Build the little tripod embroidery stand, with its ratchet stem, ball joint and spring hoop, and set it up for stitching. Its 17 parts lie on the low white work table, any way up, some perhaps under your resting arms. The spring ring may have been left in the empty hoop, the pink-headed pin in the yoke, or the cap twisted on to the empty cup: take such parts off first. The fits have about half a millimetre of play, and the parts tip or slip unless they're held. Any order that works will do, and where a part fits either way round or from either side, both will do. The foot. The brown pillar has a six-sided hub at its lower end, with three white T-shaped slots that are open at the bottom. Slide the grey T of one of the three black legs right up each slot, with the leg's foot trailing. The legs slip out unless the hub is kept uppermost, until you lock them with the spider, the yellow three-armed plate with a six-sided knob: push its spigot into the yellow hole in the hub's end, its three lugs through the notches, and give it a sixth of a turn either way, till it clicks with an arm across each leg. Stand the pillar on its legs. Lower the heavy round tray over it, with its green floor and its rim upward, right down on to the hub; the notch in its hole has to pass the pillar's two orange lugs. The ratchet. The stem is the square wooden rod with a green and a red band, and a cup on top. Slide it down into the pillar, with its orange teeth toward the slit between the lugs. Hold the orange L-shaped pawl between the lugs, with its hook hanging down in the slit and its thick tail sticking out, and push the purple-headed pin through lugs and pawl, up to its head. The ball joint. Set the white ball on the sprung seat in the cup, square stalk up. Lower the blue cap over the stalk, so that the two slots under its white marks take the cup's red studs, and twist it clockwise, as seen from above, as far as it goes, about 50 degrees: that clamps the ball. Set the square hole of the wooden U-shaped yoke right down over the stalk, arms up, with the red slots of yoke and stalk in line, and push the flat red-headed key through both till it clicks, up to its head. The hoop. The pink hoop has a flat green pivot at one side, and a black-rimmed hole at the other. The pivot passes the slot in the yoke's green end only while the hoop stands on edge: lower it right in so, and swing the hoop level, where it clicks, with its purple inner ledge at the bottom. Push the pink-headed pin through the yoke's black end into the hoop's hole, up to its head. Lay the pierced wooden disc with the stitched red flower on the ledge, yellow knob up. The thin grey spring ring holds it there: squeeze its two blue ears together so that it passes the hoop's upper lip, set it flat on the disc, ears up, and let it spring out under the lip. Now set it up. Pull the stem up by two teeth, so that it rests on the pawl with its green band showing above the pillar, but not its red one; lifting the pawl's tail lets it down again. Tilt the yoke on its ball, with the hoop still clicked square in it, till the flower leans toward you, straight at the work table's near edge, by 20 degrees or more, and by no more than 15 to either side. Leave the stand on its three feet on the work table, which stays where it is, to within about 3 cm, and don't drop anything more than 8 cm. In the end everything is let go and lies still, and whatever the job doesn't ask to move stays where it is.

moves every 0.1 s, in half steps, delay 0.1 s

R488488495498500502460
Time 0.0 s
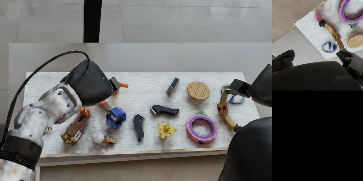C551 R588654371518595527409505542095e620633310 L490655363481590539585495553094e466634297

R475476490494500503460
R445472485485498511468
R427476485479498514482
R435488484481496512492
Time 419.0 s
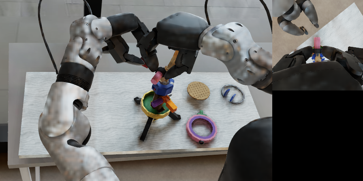C551 R526623362485596475414500552018e586605338 L519636379561571464551500586010e484623327

hold
hold
hold
hold
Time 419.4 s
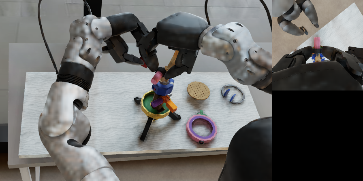C551 R526623362485596475414500552018e586605338 L518636380560571465550501587010e484623327

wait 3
L506502497
L511502493500498498493
L511502491
L507502493
L507498495
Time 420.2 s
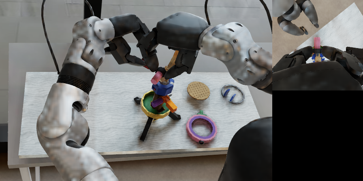C551 R526623362485596475414500552018e586605338 L520637379560572466549500587010e484624327

L507500495
L507500495
L505500494
L505500494
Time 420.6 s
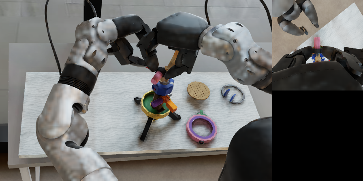C551 R526623362485596475414500552018e586605338 L521637378560572466549500587010e483624326

L502500496
L502500496
hold
hold
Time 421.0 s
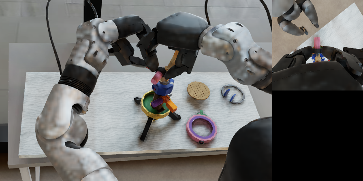C551 R526623362485596475414500552018e586605338 L521637378561572466549500587010e483624326

hold
hold
hold
hold
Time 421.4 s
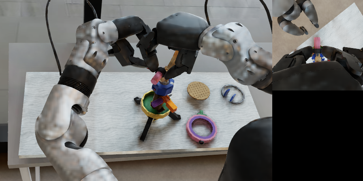C551 R526623362485596475414500551018e586605338 L521637378561571466549500587010e483624326

L502500498498502496493
L504502496497502494493
L506500497498504498493
L510498497502506502493
L510498497504504504493
L512496495505504507493
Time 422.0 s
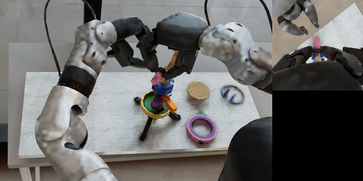C551 R526623362485596475414500551018e586605338 L521637378562570465549500587010e483625326

L513496493505500507493
L511498493504496504493
L511500493500496500493
L511500495498498496493
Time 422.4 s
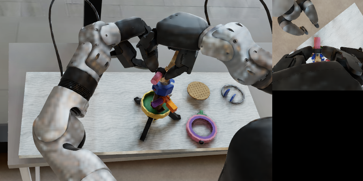C551 R526623362485596475414501551018e586605338 L523637377561572468547499588010e482625325

L510500497497502494493
L511502495497506494493
L512500495498510498493
L514498495502512502493
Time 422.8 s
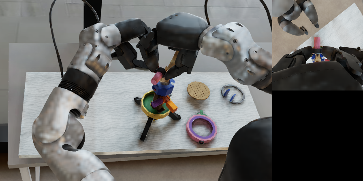C551 R526623362485596475414501551018e586605338 L523637377563570467547500588010e482625325

L516498495504508504493
L517498493505506507493
L515498493505500507493
L513498493504496504493
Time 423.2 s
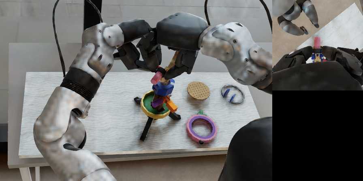C551 R526623362485596475414500551018e586605338 L525637376561571466549500587010e482625326

L511498495500498500493
L512500495498504498493
L512500495498506498493
L512500495500506498493
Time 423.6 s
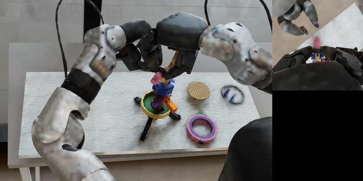C551 R526623362485596475414501551018e586605338 L525637376562572468546500589010e482625325

L511500495500506498493
L511500495500506498493
L511500495500506498493
L511500495
L511500495
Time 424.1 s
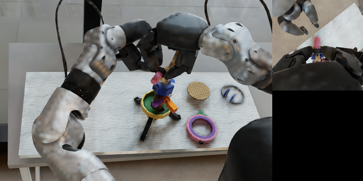C551 R526623362485596475414501551018e586605338 L525637376562571468547500588010e482625325

L509498495
L506498497
L506500497
L506500497
L506498497
L506500497
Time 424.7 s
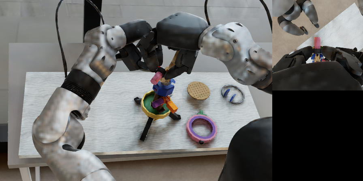C551 R526623362485596475414500551018e586605338 L525637376562571467547499588010e482625325

L506498497
L506498497
L506500497
L506498497
L506498497
L506500497498504496493
L508500497497504494493
L508500497498506496493
L506498497500510502493
L506498497503506506493
L506498497505502511493
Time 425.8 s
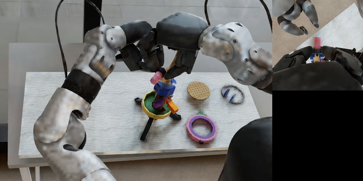C551 R526623362485596475414500551018e586605338 L527637375562570464551499586010e482626326

L502498500503496506493
L500500500500496500493
L500498500
hold
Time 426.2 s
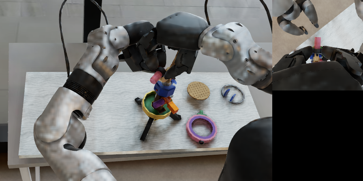C551 R526623362485596475414500551018e586605338 L527637375561571466549499587010e482625326

hold
hold
L500500500500500500526
L500500500500500500526
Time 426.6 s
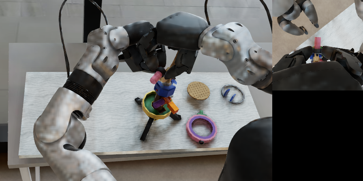C551 R526623362485596475414500551018e586605338 L527637375562571466549499587011e483625326

L492490503500500500519
L479484514502496502513
L468474521502496502509
L462470523502494502507
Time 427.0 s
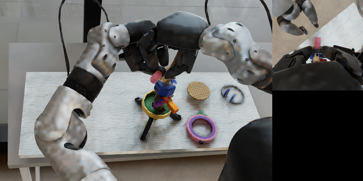C551 R526623362485596475414500552018e586605338 L526634375561570463552500585024e483624326

L451478526508492503506
L443488527514490505506
L429502530527486511506
L421510531537484513505
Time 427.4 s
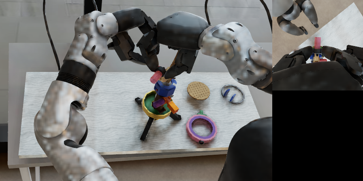C551 R526623362485596475414500552018e586605338 L519631378561573469550494586026e482622325

L423514529543486514505
L429512526545488514505
L436508522545488512505
L440504521545490512505
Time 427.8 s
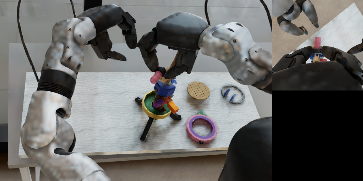C551 R526623362485596475414500551018e586605338 L507634382558581493546475585026e478624322

L448502517545492512505
L453500514545494512500
L459498508545496510500
L465496505545498508500
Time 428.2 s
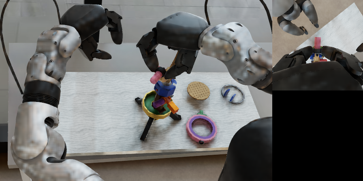C551 R526623362485596475414500551018e586605338 L501634384554583516546455577026e475627318

L472494499546502506500
L478492496546504504500
L483492490544508502500
L487492485542510502500
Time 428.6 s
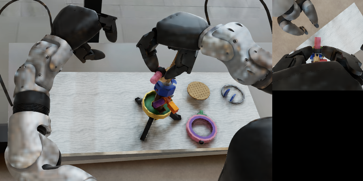C551 R526623362485596475414500551018e586605338 L499632383554576536549437560026e473629315

L494492477540512498500
L499494472539516496500
L503492468537518491500
L507492465535520489500
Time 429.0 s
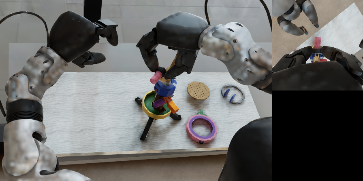C551 R526623362485596475414500551018e586605338 L500630379561564547552423537026e472632314

L512496457529522487500
L514496453528524484500
L515494451524526480500
L515494449522528476500
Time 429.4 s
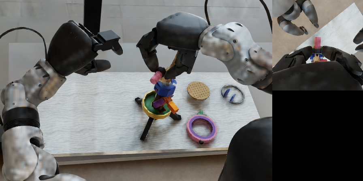C551 R526623362485596475414500551018e586605338 L503628371575548546547413514026e473634312

L511496447516526473500
L511496447513526473500e497512490
L515494449509526471500e497510490
L519496451505526470500
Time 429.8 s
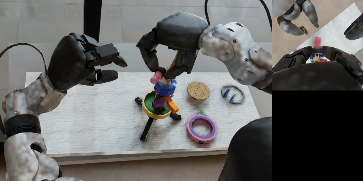C551 R526623362485596475414500551018e586605338 L506626362589528536531405497026e473638312

L524496460501522468500
L525494470499520470500
L520492480498514474500
L517498492495508484500
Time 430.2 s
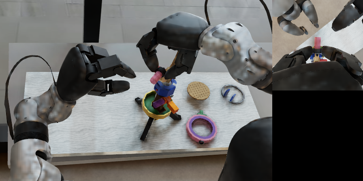C551 R526623362485596475414500551018e586605338 L511624355596511524513401492026e474641311

L516502497495502491500
L516504503494500495500
L516506505494500497500
L516508505494500497500
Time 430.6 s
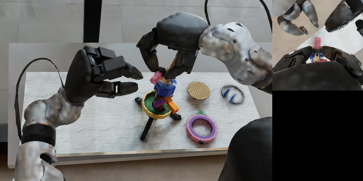C551 R526623362485596475414500551018e586605338 L514624355597507521509401493026e475642311

L516506505496498498500
L514506505496498498500
L506508505
L502510504
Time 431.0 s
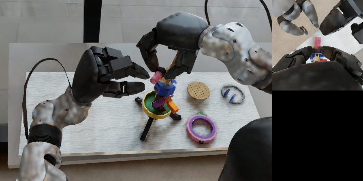C551 R526623362485596475414500551018e586605338 L517623355598505521507401492026e476643311

L500510504
L498510504
L498510504
L498510504
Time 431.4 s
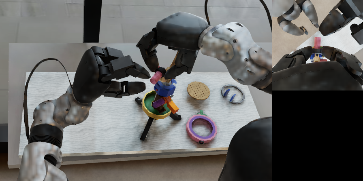C551 R526623362485596475414500551018e586605338 L517623355598505521507400493026e476643311

L498508504
L498506504
hold
hold
